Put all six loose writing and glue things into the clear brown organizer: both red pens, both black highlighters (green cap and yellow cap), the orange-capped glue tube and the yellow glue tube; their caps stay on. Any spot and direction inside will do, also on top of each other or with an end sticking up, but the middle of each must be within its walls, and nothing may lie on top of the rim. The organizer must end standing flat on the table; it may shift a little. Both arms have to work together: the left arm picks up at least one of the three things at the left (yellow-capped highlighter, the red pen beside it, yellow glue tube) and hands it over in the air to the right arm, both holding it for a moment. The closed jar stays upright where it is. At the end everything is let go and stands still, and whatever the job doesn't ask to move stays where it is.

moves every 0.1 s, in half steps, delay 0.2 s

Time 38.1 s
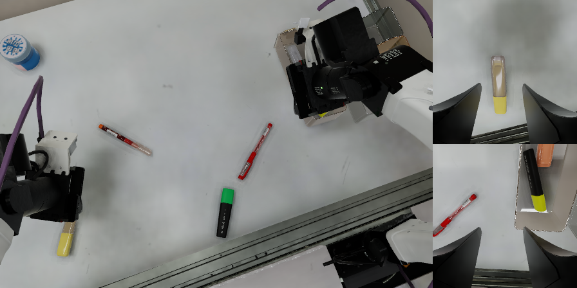C575 R544662314483592534594505533053 L419676265502597524599500489051

R458514444495528496500
R460516444495530496500
R451520431495532496500
R461518440495528496500
R462518443496530494500
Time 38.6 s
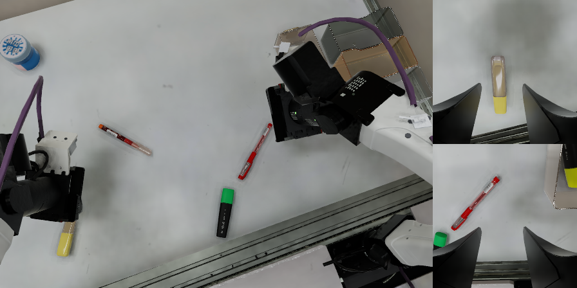C575 R534664301487594533597505524053 L419676265502597524599500489051

R462518443494532492500
R453522433494532492500
R459522446494528492500
R456518449496530492500
R451514452498530493500
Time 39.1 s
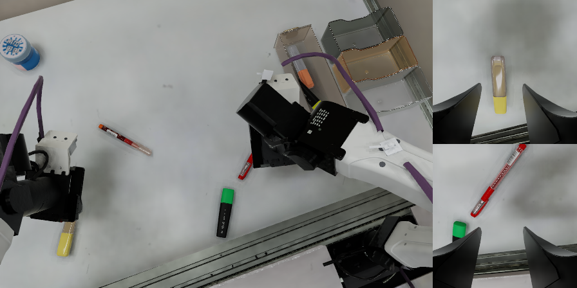C575 R525666287492595530599504513053 L419676265502597524599500489051

R441514442498530493500
R453514452498526493500
R455516451498528493500
R458516454498530493500
R455518451499528491500
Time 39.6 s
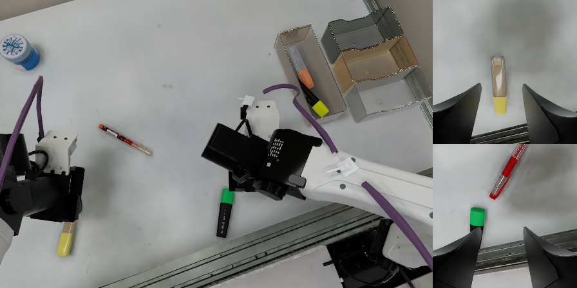C575 R515669276498596527600502502053 L419676265502597524599500489051

R458518454499524491500
R471516467501522492500
R479514474503518492500
R482514479503516492500
R483514482503512492500
